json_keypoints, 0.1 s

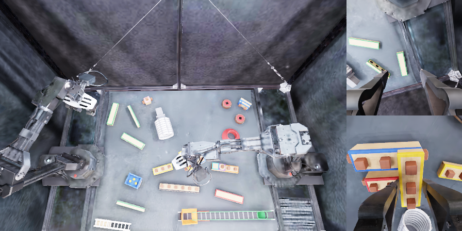R 16 -26 68, 4 5 -100, -52 86 2, 31. L 189 402 235, 0 0 -100, 34 94 0, 56. Camera -188 18 1056, 40 2 -92, 0 -100 -2
{"right": {"points": [12.1, -31.6, 188.2, 29.5, -47.4, 67.9, 3.4, -4.1, 69.0]}, "left": {"points": [188.6, 401.4, 355.4, 201.9, 437.5, 235.6, 176.2, 365.9, 235.3]}}

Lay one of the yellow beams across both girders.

{"right": {"points": [12.3, -33.1, 181.3, 21.0, -38.1, 61.3, 10.6, -21.0, 61.5]}, "left": {"points": [188.7, 401.4, 355.4, 201.9, 437.6, 235.5, 176.1, 365.8, 235.3]}}
